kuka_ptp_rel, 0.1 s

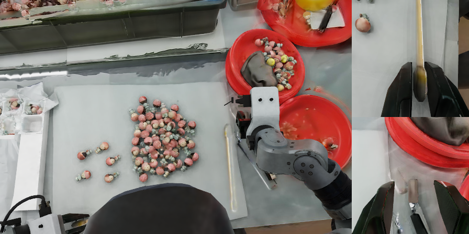R joints -16 -49 6 -32 96 46 -62, 270 -199 47, 66 -10 -75, -16 -99 0, 40. L joints 27 62 9 -5 -24 -26 -71, 108 184 18, 10 -81 -58, -99 -11 -1, 12. Camera 98 -4 675, 29 -5 -95, -17 -99 0

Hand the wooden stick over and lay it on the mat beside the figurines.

R: PTP_REL {A1 0.27, A2 0.15, A3 0.15, A4 0.20, A5 -0.72, A6 -0.12, A7 0.60}
R: GRIP(40.6)
L: PTP_REL {A1 -0.05, A2 -0.09, A3 -0.12, A4 0.16, A5 0.10, A6 -0.13, A7 0.00}
L: GRIP(0.0)
